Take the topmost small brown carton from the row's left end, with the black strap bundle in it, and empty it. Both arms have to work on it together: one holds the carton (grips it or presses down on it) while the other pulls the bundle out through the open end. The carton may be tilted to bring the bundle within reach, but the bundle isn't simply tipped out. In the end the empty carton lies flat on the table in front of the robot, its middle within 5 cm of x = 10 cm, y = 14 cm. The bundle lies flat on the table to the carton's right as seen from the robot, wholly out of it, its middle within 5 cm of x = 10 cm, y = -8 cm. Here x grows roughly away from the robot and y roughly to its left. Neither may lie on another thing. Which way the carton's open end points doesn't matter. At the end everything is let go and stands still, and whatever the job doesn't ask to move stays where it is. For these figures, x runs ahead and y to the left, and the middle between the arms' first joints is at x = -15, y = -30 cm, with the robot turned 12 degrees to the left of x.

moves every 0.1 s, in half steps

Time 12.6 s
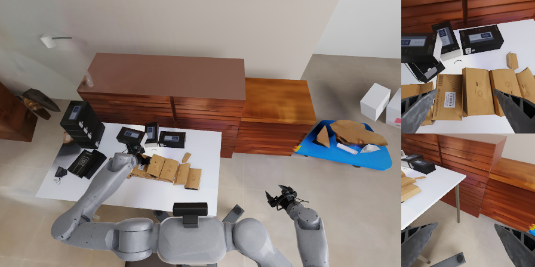C557 R590782343470556577592497538079e589716225 L414784390513582556597503474079e373726284

L474512497
L446526494501498502500
L426536489500496506500
L429538488499496506500
L426536489499496504500
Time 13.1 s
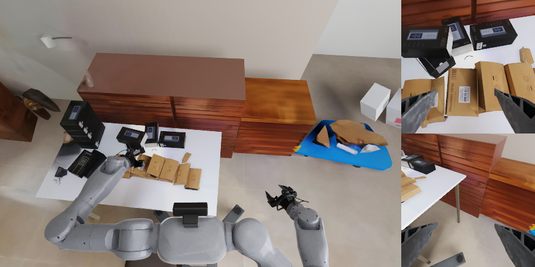C557 R590782343470556577592497538079e589716225 L402790389510581557597505476079e371720280

L428534490499496504500
L429536488499496506500
L431534488
L431534488499498504500
L428534490501496504500
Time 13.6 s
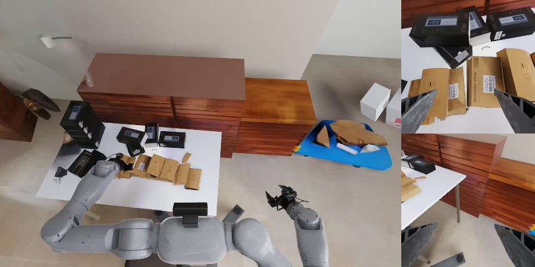C557 R590782343470556577592497538079e589716225 L385798388507581558597508477079e371716279

L431536488
L429536488499496504500
L430538492499496506500
L439540495499496504500
L447538499
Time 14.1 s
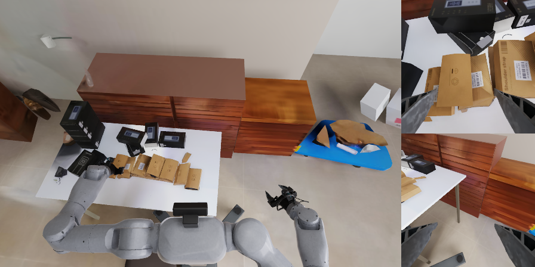C557 R590782343470556577592497538079e589716225 L368807386503581558597511480079e371719279

L465524499502498500500
L482526508
L491532510
L495532511
L495522511
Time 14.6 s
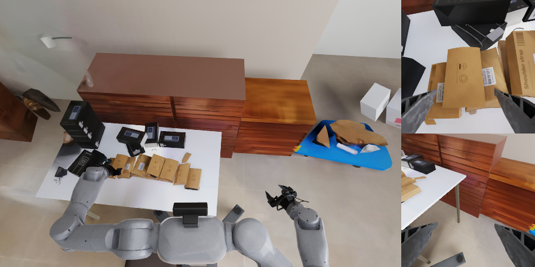C557 R590782343470556577592497538079e589716225 L363813388502581559597512480079e373726281

L498518510
L498514508
L499512506
L499510506
L500512506
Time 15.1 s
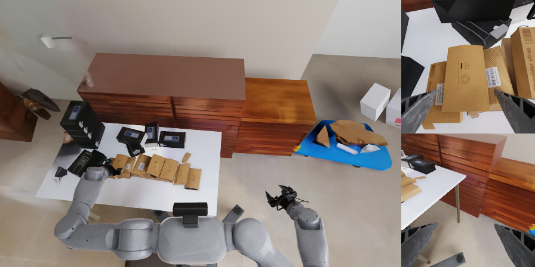C557 R590782343470556577592497538079e589716225 L362817389502581559597512481079e374729283

L500512506
L500510506
L501504504
hold
hold
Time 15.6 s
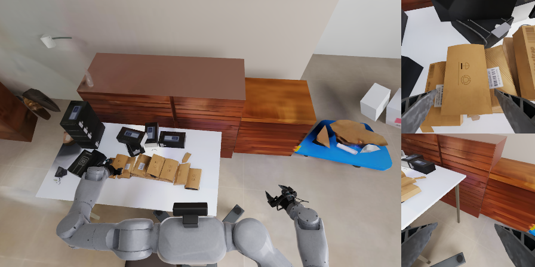C557 R590782343470556577592497538079e589716225 L362818390502581559597512481079e375731284

hold
L503508505499498504500
L506516508497496505500
L510518509
L506512510
L500510508
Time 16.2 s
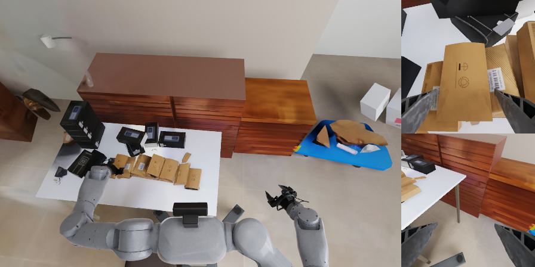C557 R590782343470556577592497538079e589716225 L363821392499582558597514482079e376734285

L500510508
L500510506
L500510506
L497506505
L490504506
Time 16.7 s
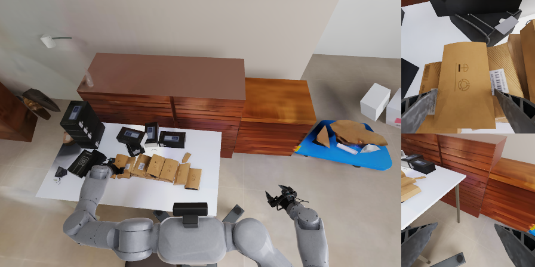C557 R590782343470556577592497538079e589716225 L363823393499582558597514482079e377736287

L490504506
L498508508
L502510507
L502510507
L501506504
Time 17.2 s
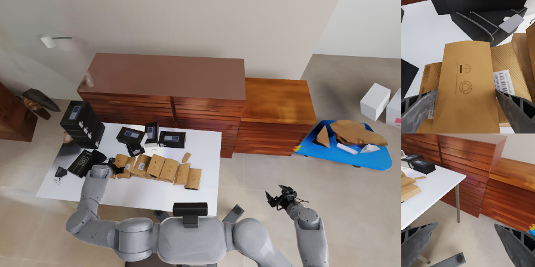C557 R590782343470556577592497538079e589716225 L362825394499582558597514482079e378738289

L503504503499500496500
L503506505500500494500
L499504504
hold
hold
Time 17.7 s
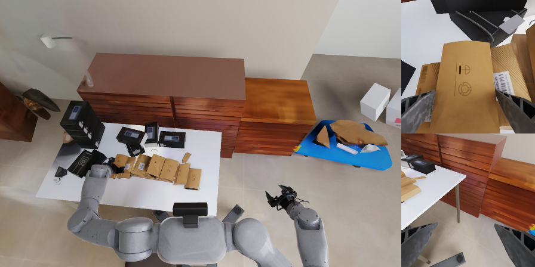C557 R590782343470556577592497538079e589716225 L362826395501582557598511482079e379739290

hold
L501504502499500496500
L502510507498500493500
L501512511498500491500
L503512511498500491500
L500508506499500496492
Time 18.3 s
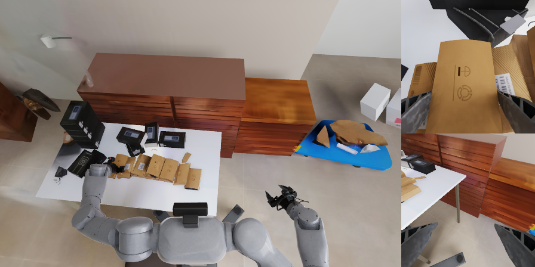C557 R590782343470556577592497538079e589716225 L362828397506583556598505482078e381741294

L499502504500500498492
L500500500500500500484
L500500500500500500492
L496464493500500500492
L491426485500500500492
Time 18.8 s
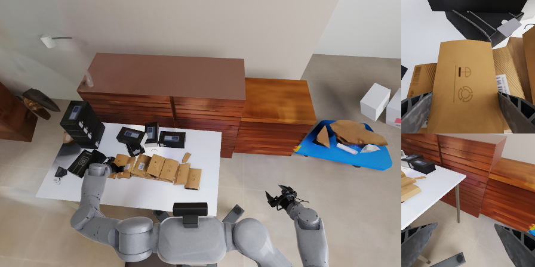C557 R590782343470556577592497538079e589716225 L363827396508583556598503482075e381740294

L494418476501506502490
L503434464501512502490
L510464461498522500490
L510482470498534500490
L512492470500536500490
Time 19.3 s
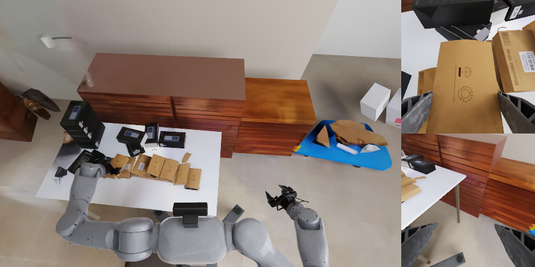C557 R590782343470556577592497538079e589716225 L365813389517583554594503465075e374729286

L512492468500534500490
L516494463498534501490
L518494463500536500490
L518494463500536500490
L516496463498534500490
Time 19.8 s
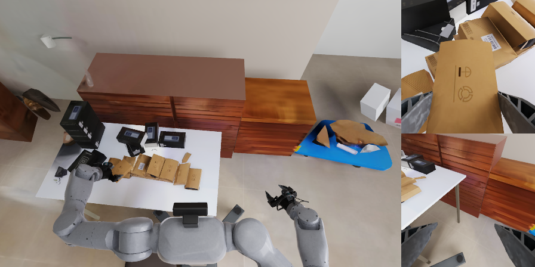C557 R590782343470556577592497538079e589716225 L372812379536583543575502434075e373727285

L517494465500536500490
L517496467500536500490
L518498470498534500490
L522500473500534498490
L523500475500536498490
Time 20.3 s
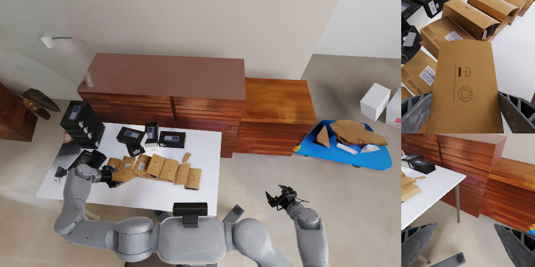C557 R590782343470556577592497538079e589716225 L377812369549583528548501413075e374727287

L521502474499536498490
L529506474500536500490
L535510468501536502490
L542516465500536502490
L538520464499536504490
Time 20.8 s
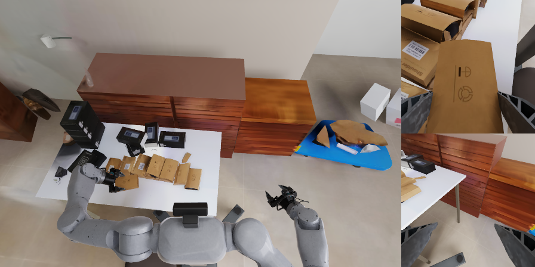C557 R590782343470556577592497538079e589716225 L385815361554583510517501401075e375729289

L540524471499538504490
L541524476500538502490
L539524483500536502490
L533522486500536502490
L524524494501522504490
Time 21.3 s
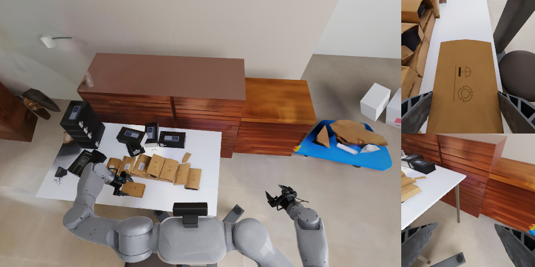C557 R590782343470556577592497538079e589716225 L393821355551585492485500401075e377733292

L513526499502506507490e500494506
L509524496502502507490e498490501
L503518495500502506490
L503514497
L504512499501500504490
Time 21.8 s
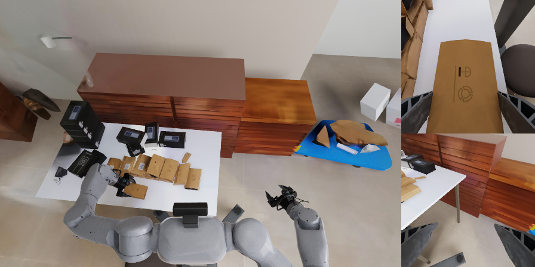C557 R590782343470556577592497538079e589716225 L394826355547588492483500401075e377732293

L505512497
L505510497
L503512497501500504490
L505512497
L505506497
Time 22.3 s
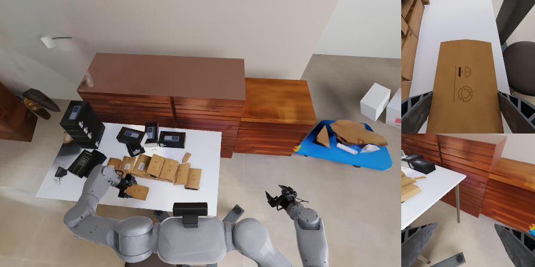C557 R590782343470556577592497538079e590716225 L396829354545589493483501401075e377733293

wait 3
R500500502e501500502
R498500508500498500500e508498508
R494502517498496500500e518496517
R489504526499494498500e528492528
R485504535499492498500e534490538
